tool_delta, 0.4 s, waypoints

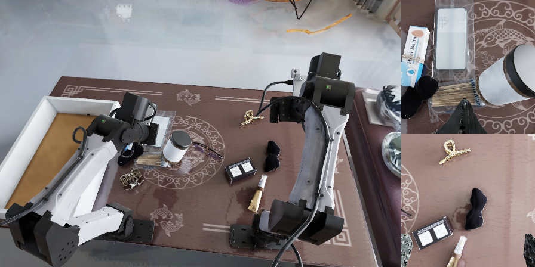R 255 545 427, 3 87 49, 100 0 -6, 94. L -176 654 440, 10 83 54, 98 1 -20, 0. Camera 858, -1 83 55, 100 1 0

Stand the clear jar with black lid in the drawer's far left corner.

L500509507494493515557
